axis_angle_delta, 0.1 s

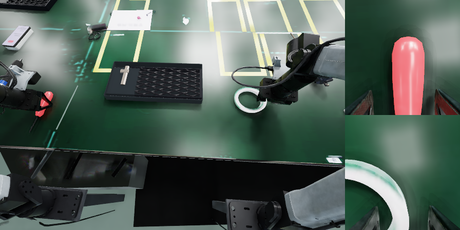R 367 -366 21, 21 -2 -98, -13 -99 0, 47. L 313 451 21, 33 -1 -94, -5 -100 0, 58. Camera 45 -69 521, 44 6 -90, 6 -100 -3

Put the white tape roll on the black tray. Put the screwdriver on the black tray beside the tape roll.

right position: -0.3 0.1 -1.0; rotation: 0.14 0.99 0.00 1.9; gripper: 4.8
left position: 0.3 -0.3 -0.8; rotation: -0.61 0.72 -0.34 0.9
